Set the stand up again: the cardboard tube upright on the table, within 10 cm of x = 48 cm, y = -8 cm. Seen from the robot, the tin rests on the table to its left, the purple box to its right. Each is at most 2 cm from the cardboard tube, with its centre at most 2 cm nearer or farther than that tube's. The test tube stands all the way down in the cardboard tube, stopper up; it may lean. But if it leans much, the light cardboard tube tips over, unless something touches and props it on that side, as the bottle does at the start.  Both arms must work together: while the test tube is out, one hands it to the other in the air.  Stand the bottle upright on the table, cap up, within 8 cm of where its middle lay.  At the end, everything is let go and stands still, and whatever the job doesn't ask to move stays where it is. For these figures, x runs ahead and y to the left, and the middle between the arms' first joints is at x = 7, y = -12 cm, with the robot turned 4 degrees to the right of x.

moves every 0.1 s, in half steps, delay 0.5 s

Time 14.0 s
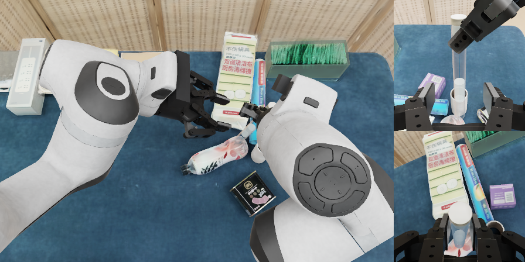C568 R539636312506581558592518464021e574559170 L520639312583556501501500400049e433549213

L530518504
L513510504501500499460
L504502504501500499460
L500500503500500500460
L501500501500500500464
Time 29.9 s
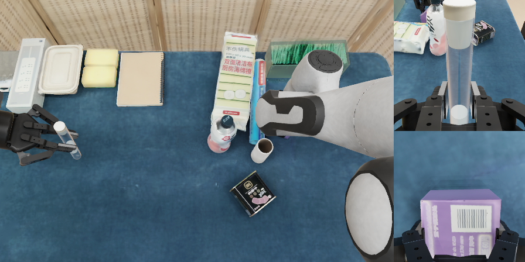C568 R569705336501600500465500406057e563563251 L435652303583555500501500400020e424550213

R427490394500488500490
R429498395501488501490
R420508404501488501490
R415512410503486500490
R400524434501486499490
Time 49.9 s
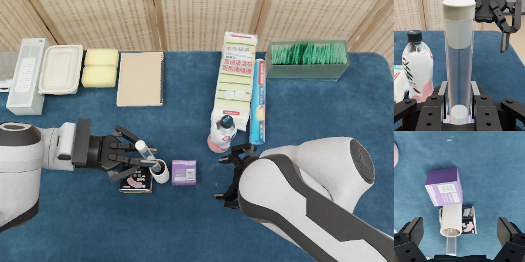C568 R517672286444582510484500401075e577553190 L477669297595530500500500400020e429551228

L501524504
L503514503500498500539
L503502503501498499539
L501498501501500499539
L500498500500500500530
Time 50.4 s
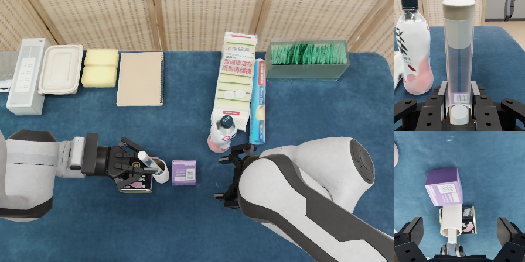C568 R517672286444582510484500401075e577553190 L476683297596527500500501400020e434557250

L500500500500500500520
L500500500500500500511
hold
hold
hold
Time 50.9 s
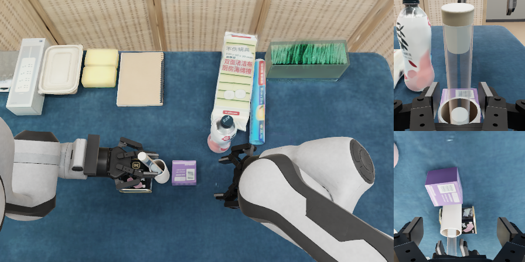C568 R517672286444582510484500401075e577553190 L477685298597526501501501400044e434559254

hold
L475494500
L448486500
L415462499
L405446498
L424450499
L446464498
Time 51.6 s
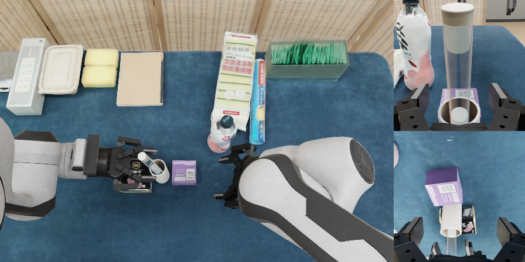C568 R517672286444582510484500401075e577553190 L476685298597526501501501400060e433558253

L483486497
L496496499
hold
hold
hold
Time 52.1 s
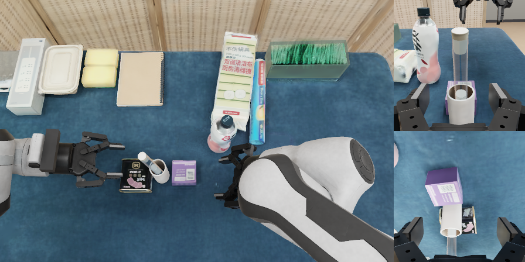C568 R517672286444582510484500401075e577553190 L456676298597526502501502400060e427555246

hold
hold
hold
hold
hold
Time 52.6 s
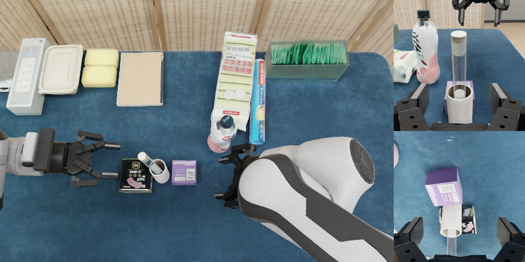C568 R517672286444582510484500401075e577553190 L455674297597526501501501400060e426555245

hold
hold
hold
hold
hold
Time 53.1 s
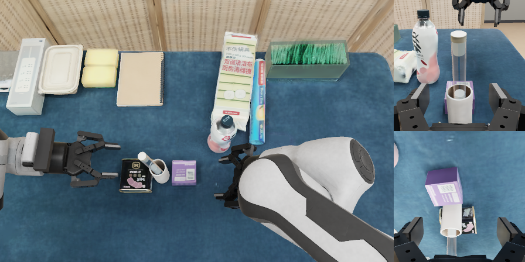C568 R517672286444582510484500401075e577553190 L455675297597526501501501400060e426555245

hold
hold
hold
hold
hold
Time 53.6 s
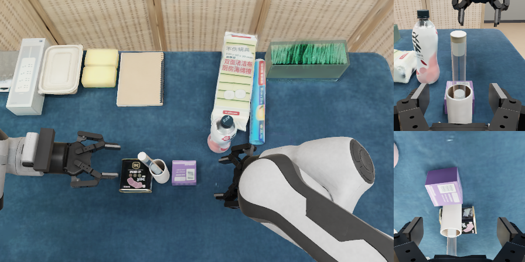C568 R517672286444582510484500401075e577553190 L455675297597526501501501400060e426555245

done
